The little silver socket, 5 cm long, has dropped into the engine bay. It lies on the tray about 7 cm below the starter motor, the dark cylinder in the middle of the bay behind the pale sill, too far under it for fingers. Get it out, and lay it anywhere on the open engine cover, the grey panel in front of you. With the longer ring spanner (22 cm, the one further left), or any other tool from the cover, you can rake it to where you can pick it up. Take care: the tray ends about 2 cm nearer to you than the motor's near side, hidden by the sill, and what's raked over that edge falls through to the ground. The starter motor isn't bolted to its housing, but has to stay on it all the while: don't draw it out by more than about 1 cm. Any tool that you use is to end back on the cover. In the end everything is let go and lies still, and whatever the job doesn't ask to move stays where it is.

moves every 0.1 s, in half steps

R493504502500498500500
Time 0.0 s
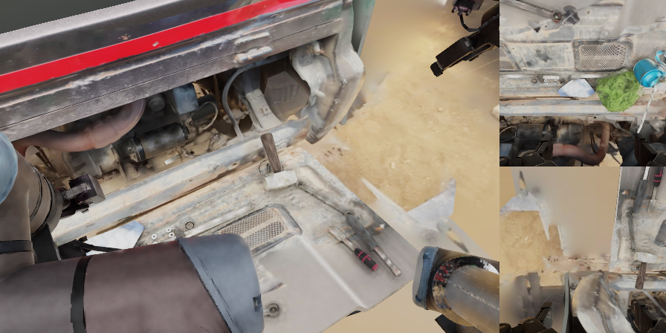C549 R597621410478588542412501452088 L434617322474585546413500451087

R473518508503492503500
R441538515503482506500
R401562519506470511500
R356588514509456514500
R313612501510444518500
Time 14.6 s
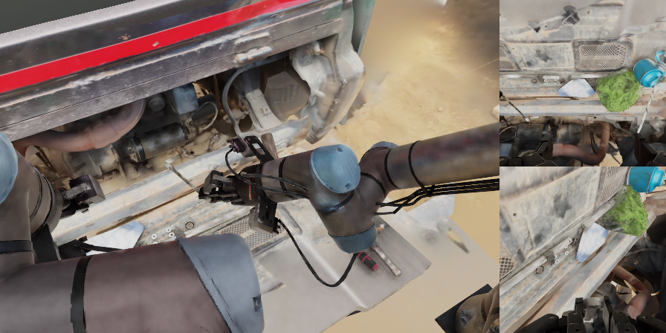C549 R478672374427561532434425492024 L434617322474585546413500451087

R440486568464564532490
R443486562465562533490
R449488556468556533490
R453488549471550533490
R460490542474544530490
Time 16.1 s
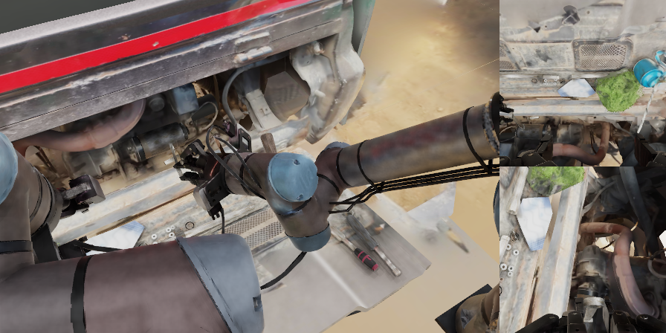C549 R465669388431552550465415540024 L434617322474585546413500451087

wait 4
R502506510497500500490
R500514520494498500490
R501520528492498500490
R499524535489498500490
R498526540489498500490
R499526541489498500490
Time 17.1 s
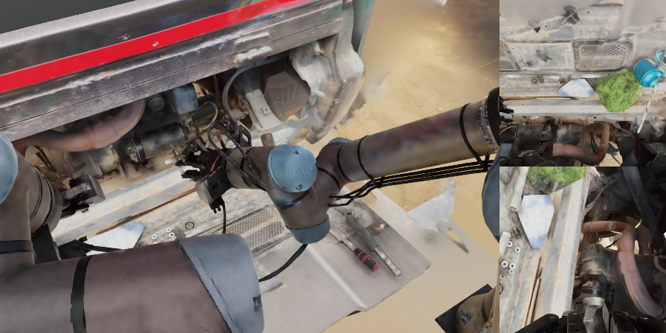C549 R465672391431554547464417542024 L434617322474585546413500451087

R498524537489498500490
R495524537489500500490
R494526535487502499490
R492526537487502499490
R491528538486504497490
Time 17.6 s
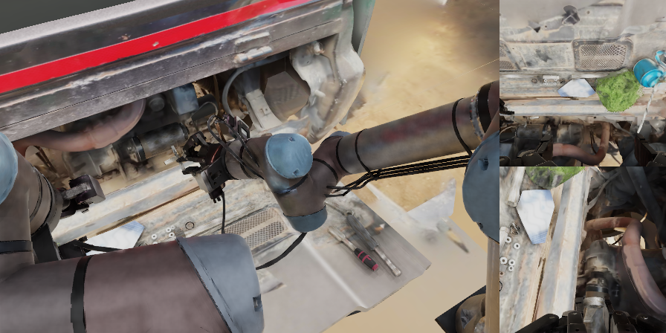C549 R464676397431557544464420548024 L434617322474585546413500451087

R489528540486504497490
R489526534486504497490
R489526534487504499490
R488528533489504497490
R488530533489504497490
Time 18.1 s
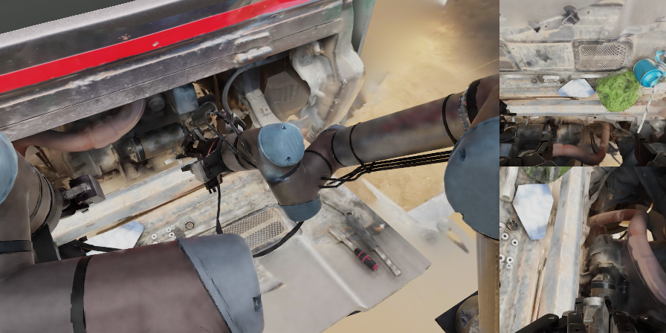C549 R463679402432561541464423553024 L434617322474585546413500451087

R488532536489504497490
R488532536487504499490
R488530533490504499490
R486528534492502500490
R485528533493502499490
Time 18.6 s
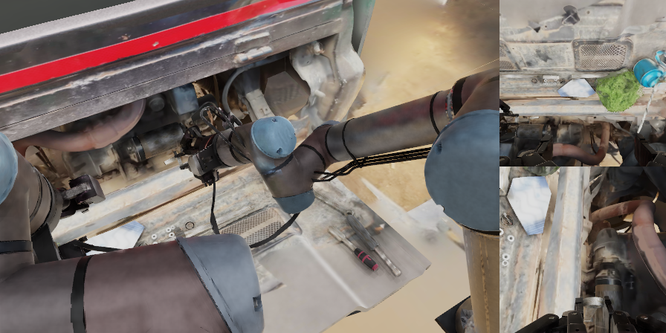C549 R461684408434564539464427558024 L434617322474585546413500451087

R484528534
R482528536
R482528536
R485524530
R485526530
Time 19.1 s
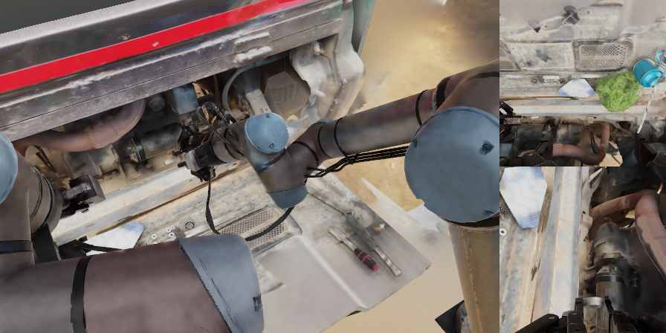C549 R459688413434565538464428560024 L434617322474585546413500451087

R484528529501500501490
R482530530504500504490
R484526529506500503490
R484528529507500504490
R484530529509500506490
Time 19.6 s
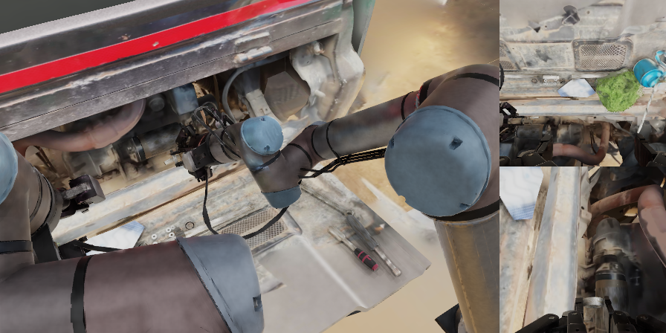C549 R456693417433563539465427559024 L434617322474585546413500451087

R485530527510500507490
R486530526510500507490
R486526523509500506490
R488524521507500504490
R488518521501500501490
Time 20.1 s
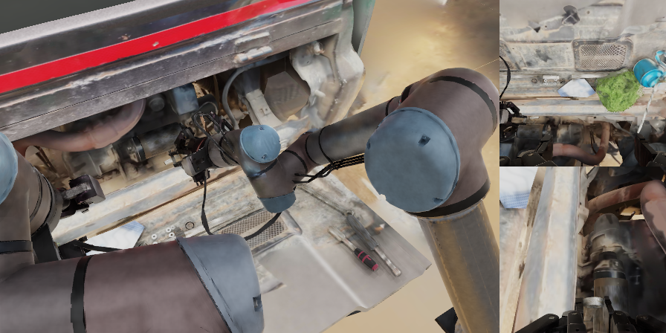C549 R454697421432560542467423555024 L434617322474585546413500451087

R488516521497500497490
R489512520491500494490
R489510517487500493490
R492510511490500493490
R496508507493500496490
